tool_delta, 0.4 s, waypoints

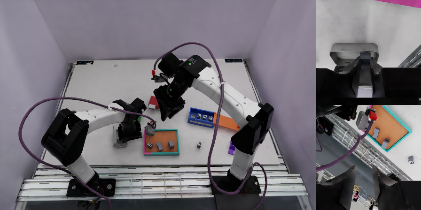R 18 639 384, -42 91 -4, 77 38 52, 31. L -178 844 378, -2 100 -2, 17 -2 -99, 19. Camera 881, -2 83 56, 100 2 0

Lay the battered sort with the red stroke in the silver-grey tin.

R500500500500500500501 L494496516502503503481
